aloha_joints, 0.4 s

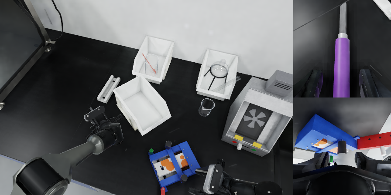R joints 0 103 -61 55 61 -113, 327 -135 100, 8 71 -70, -99 10 0, 48. L joints -20 124 -78 51 50 -109, 448 278 16, 37 52 -77, 82 -58 0, 39. Camera 171 -8 790, 51 16 -84, 30 -95 1
[-0.346, 2.171, -1.365, 0.893, 0.880, -1.903, 0.40, 0.008, 1.801, -1.062, 0.955, 1.059, -1.968, 0.49]

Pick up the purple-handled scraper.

[-0.346, 2.171, -1.361, 0.894, 0.875, -1.909, 0.36, 0.007, 1.800, -1.062, 0.946, 1.049, -1.960, 0.49]
